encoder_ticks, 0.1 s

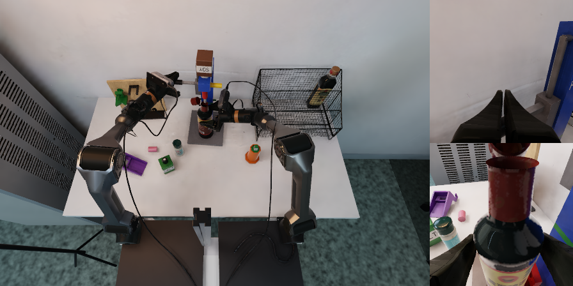R joints 16 125 -81 -86 -54 51, 437 24 152, 23 91 -35, 97 -23 3, 72. L joints -5 108 -72 52 -42 -45, 529 138 290, 82 -57 -6, -57 -82 -1, 0. Camera -110 0 965, 46 -2 -89, 0 -100 2
2230,3472,1129,1074,1436,2632,72,1995,3279,1229,2643,1574,1534,0

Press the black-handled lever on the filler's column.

2230,3472,1129,1074,1436,2632,73,1997,3310,1260,2588,1539,1605,0
